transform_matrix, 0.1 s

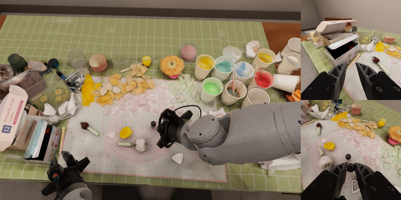R 343 -22 81, 41 42 -81, 74 -68 3, 20. L 228 315 76, 67 58 -46, 65 -76 0, 22. Camera 119 14 748, 44 1 -90, 3 -100 0
right matrix: 0.536 0.737 0.413 0.343 0.609 -0.676 0.416 -0.022 0.585 0.028 -0.810 0.081; gripper: 0.020
left matrix: 0.345 0.655 0.673 0.228 0.299 -0.756 0.583 0.315 0.890 0.000 -0.456 0.076; gripper: 0.022

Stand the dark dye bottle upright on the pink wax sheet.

right matrix: 0.490 0.795 0.357 0.320 0.645 -0.607 0.465 0.003 0.587 0.003 -0.810 0.077; gripper: 0.014
left matrix: 0.345 0.654 0.673 0.228 0.299 -0.756 0.582 0.315 0.890 0.000 -0.456 0.076
